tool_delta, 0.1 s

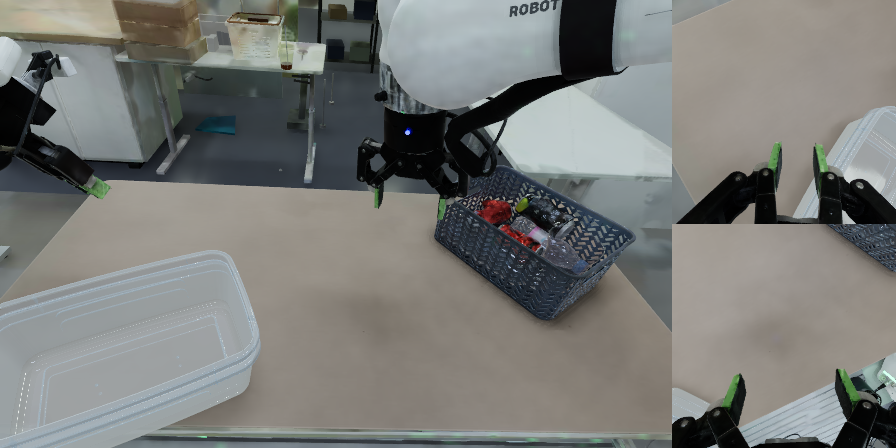R 128 324 448, 14 99 7, 92 -11 -37, 86. L -344 332 477, 42 85 32, 83 -22 -52, 34. Camera 552, 4 62 78, 100 -6 0

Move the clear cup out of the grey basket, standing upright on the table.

R524524503498503512502 L528493515495512515499
